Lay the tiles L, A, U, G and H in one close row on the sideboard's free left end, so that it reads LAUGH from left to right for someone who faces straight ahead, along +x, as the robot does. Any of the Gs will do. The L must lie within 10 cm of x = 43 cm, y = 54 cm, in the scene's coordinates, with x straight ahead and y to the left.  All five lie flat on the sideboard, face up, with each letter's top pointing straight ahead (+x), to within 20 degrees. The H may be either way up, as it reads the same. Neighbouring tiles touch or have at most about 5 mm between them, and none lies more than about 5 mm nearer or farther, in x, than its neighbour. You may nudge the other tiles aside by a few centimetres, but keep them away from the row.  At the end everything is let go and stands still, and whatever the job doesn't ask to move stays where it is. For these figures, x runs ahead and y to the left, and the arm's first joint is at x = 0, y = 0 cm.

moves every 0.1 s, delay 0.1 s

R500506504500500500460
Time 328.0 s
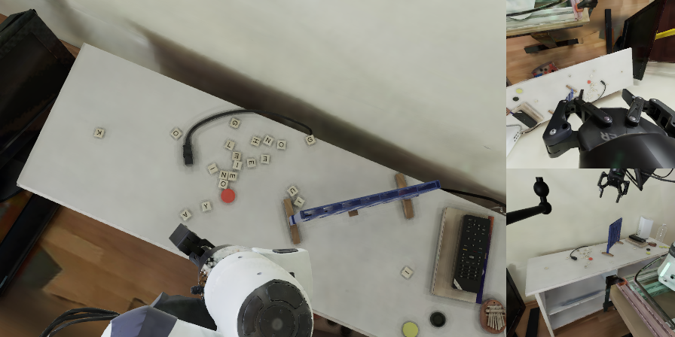C582 R482712247478596514424473560088e476618124

R500512507500500500460
R500527517500499499460
R499541526499497499463
R498559536497492497472
R498573544494487495481
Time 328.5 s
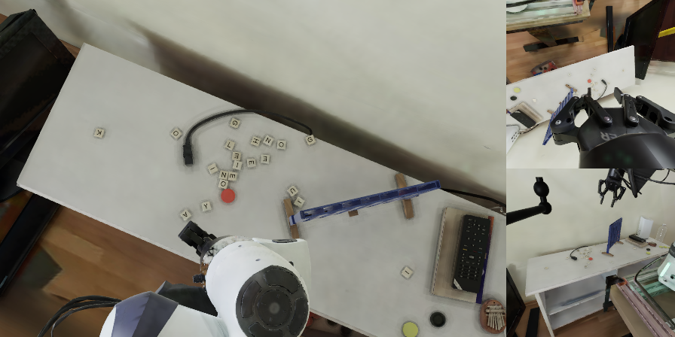C582 R483719251479597514423475559053e478616132

R498581551491481493490
R498585557488476492500
R498587562486473493500
R499589564485472494500
R500590566485472495500
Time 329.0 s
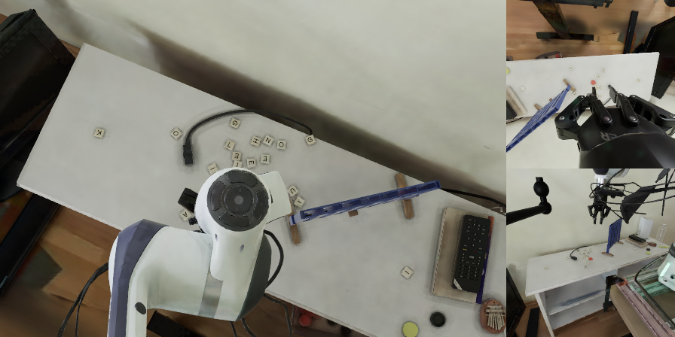C582 R483747265489599498409491540038e486615169

R500590566484473496500
R507590559483473497500
R516589554482473497500
R540579536481473497500
R560570520481473498500
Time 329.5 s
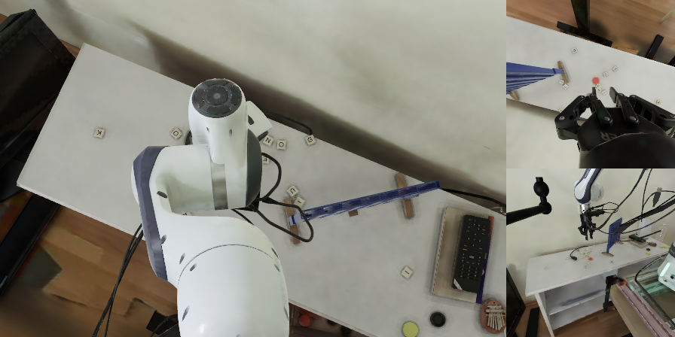C582 R484779284499597476400501507038e494636208

R571556505482476499500
R574545496484479500500
R561536494488485500500
R549531494491489500500
R534525496494492500500
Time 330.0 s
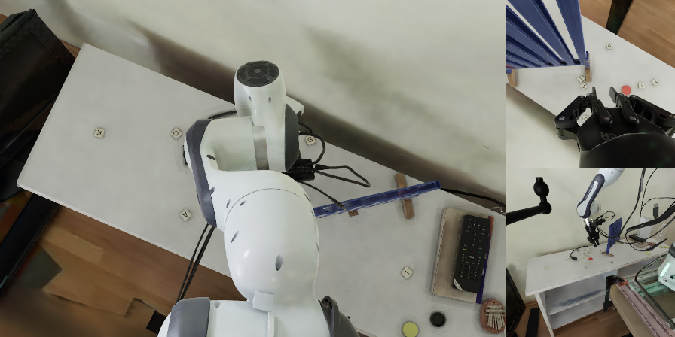C582 R508800283509591459402501481038e500657223

R524522497496495500500
R517517498497496500500
R514513499498497500500
R512510499
R511508500
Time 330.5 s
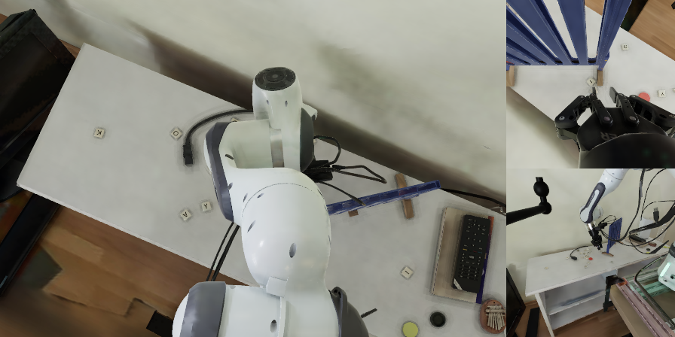C582 R516808282510589456403500477038e503664226

R510506500
R509505501
R508504501
R507502502
R506501502
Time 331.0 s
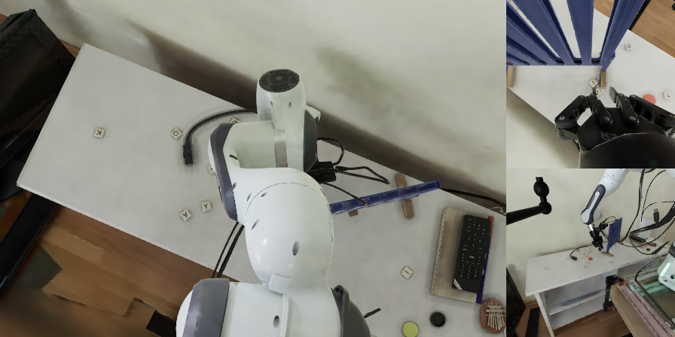C582 R517810281510589456403500476038e504666226

R505501502
R505501502
R505501502
R504501501
R503501501
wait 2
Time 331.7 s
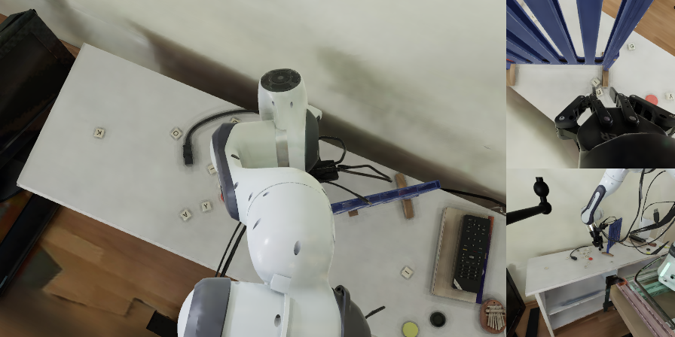C582 R519810282511589456403500475038e504667226

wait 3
R501503499
R503507499
R504511499
R504515499
R503514500
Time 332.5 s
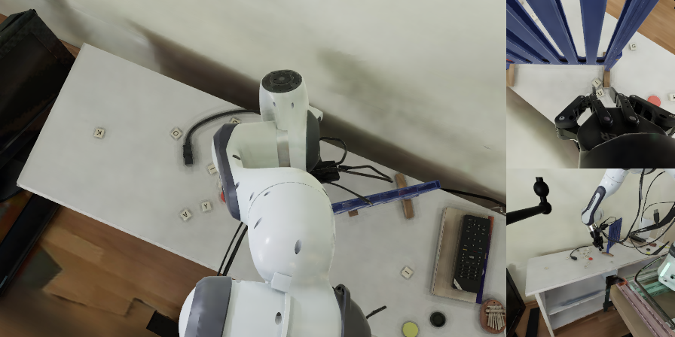C582 R520812281511589455403500475038e504668227

R502513501
R502509502
R501506503
R501505503
R501504502
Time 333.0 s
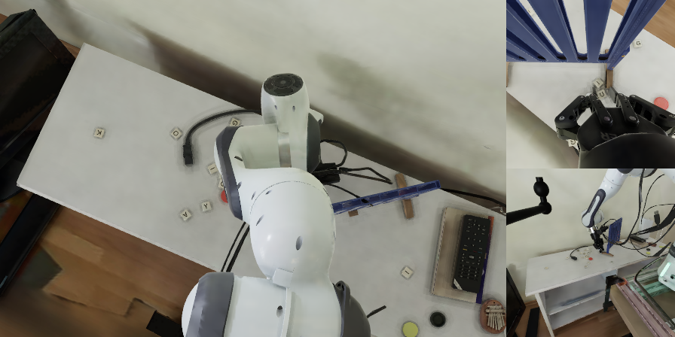C582 R520816281511589455403500475038e505670228

R500504502
R500505501
R500505501
R500506501
R500505501
R500505501
R500505501
R500505501
R500505501
R500505501
R500505501
R500505501
R500502501
R500498501
R500498501
R500498501
R500498501
R500498501
R500498501501500500462
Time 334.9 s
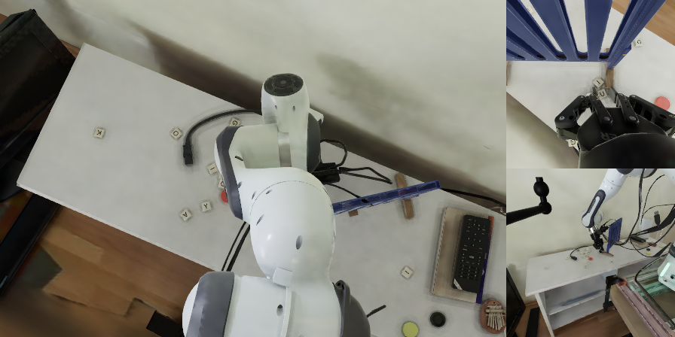C582 R520816281511589455403500475038e505671228

R500498501501500500462
R499498500500500500465
R499499498500500500475
R499499498500501500478
R499499498500501500478
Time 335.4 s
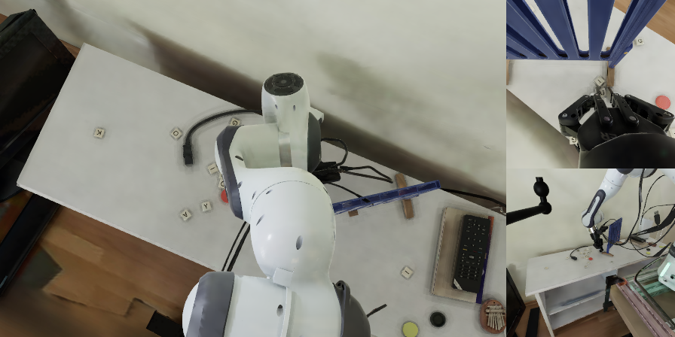C582 R521816282511589456403500475022e505671228

R499499498500501500478
R499499498
R499499498
R499499498
R499499498
R499499498
R499499498
R499499498
R499499498
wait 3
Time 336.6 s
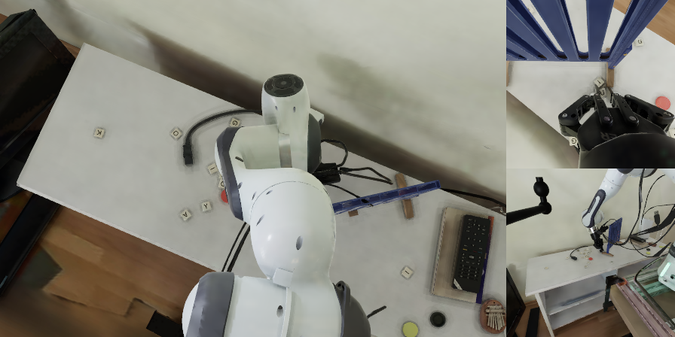C582 R521816281511589456403500475022e505670228

R496493501
R493487503
R483473505501495501490
R473461508502491502490
R455457509505477506490
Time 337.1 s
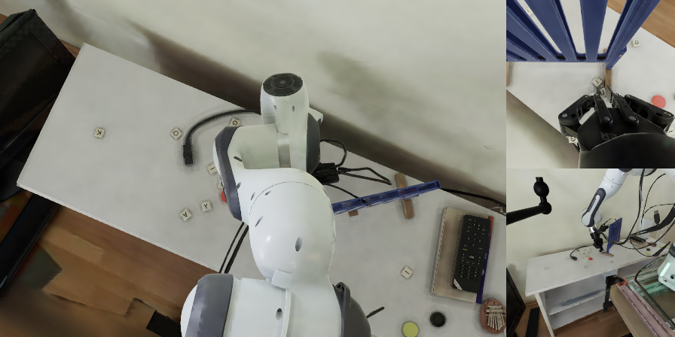C582 R518813282511590457403500475022e504668227

R443458508508463509490
R436469504510451510490
R435479500510445509490
R436487498509442506490
R438491499509441504490
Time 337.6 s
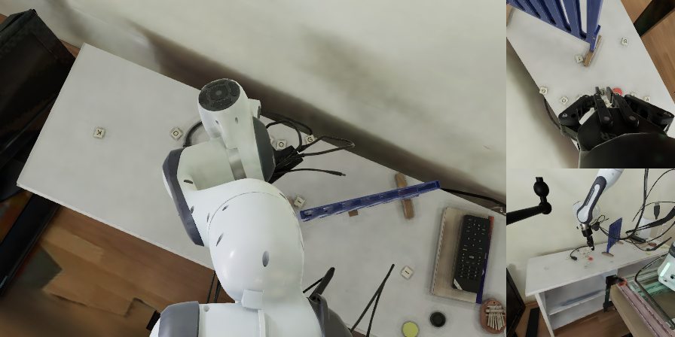C582 R495803286516595474426495433022e497655222

R439493501508440500490
R438492504507439498490
R438492507506439494490
R438491509506440492490
R439492512505441488490
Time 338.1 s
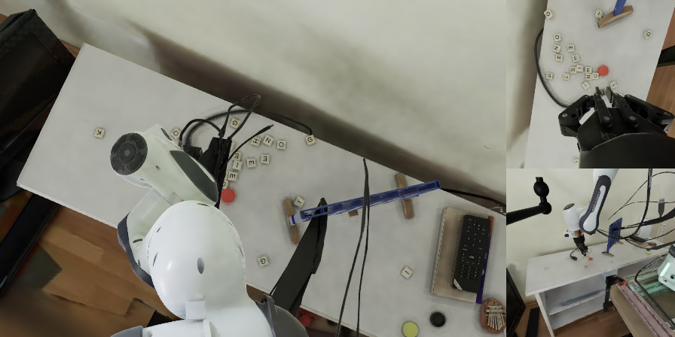C582 R469803285525597500491502400022e485649220

R440493514505441485490
R437500519504447483490
R435507523503452483490
R443517528503466486490
R453525533503479489490
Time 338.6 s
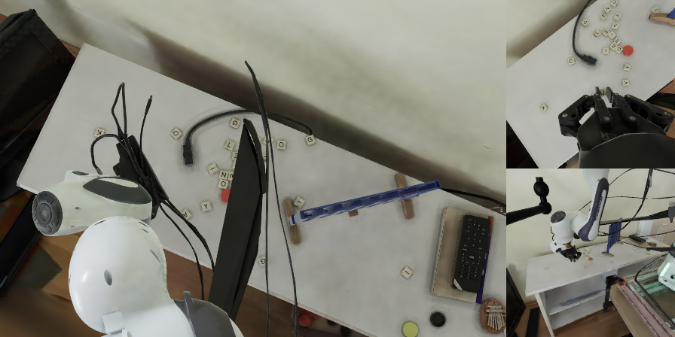C582 R443803284531592523555503416022e469650218

R468529535502488493490
R478529535502493495490
R487525532502495495490
R490520529502496496490
R491514525502497496490
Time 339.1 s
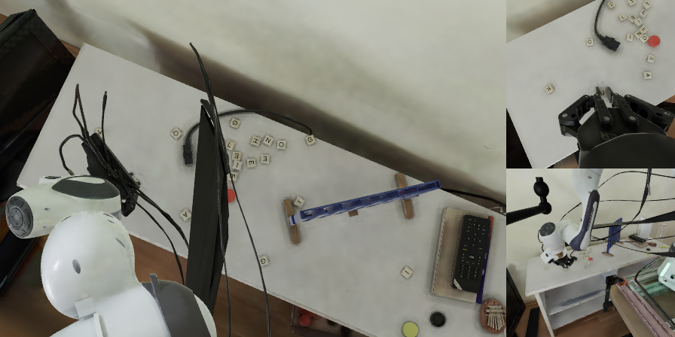C582 R431811288532591527564500424022e461659221

R492510523503497496490
R493507521503497496490
R494505519502497496490
R496503518502497496490
R498502517502498496490
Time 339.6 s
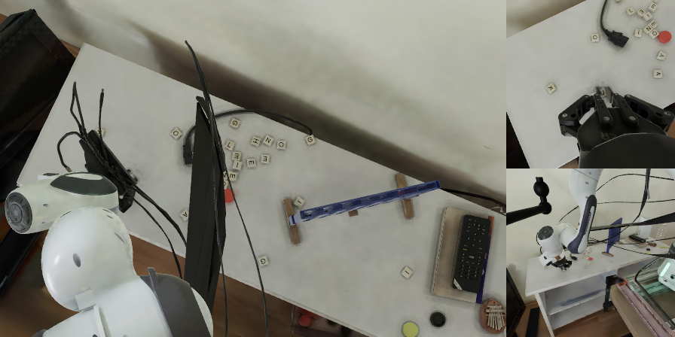C582 R429815290531591528565501424022e460663223

R499502516502498496490
R499502516502498496490
R499502516502498496490
R498502514502498496490
R497501511502498498490
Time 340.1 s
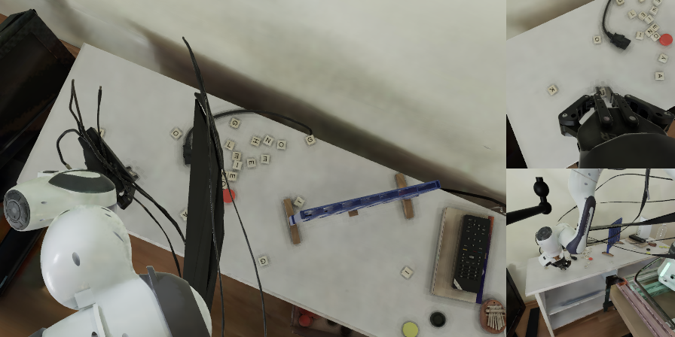C582 R429815292533590529565500424022e460664223

R498501506
R500500503
R501499501
R502498500
R502498499
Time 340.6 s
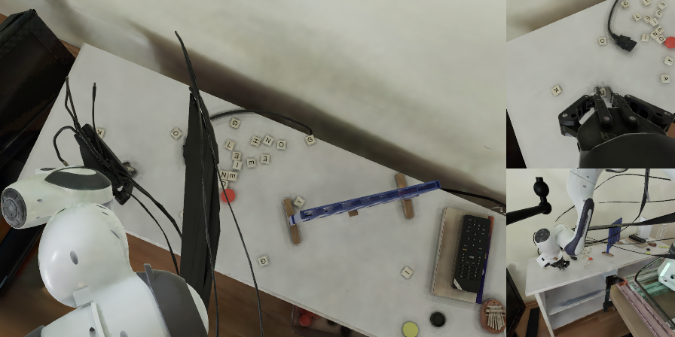C582 R428816294534589530567500426022e459666223

R501498499
R501498499
R501498498
R501498498
R501498498
R500498498
R500498498
R500498498
R500498498
R500499498
R500499498
R500499499500500500522
R500499499500500500522
R500500500500500500522
R500500500500500500514
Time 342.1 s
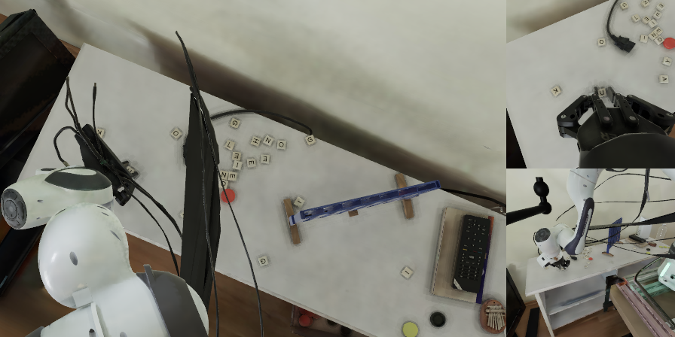C582 R429815294534589530567500425034e459666223

R500501500500500500506
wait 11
R499494501
R500487501
R503473498502511505500
R507461494505522510500
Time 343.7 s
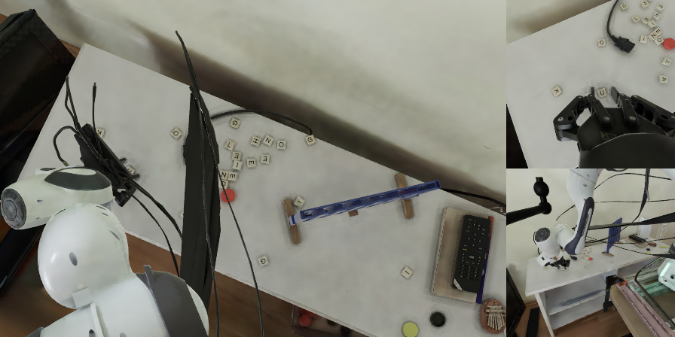C582 R429814294534589531566501425044e459664223

R513461487507537516500
R517466481509546520500
R520475477509551522494
R522482475509554522494
R523488474508556522500
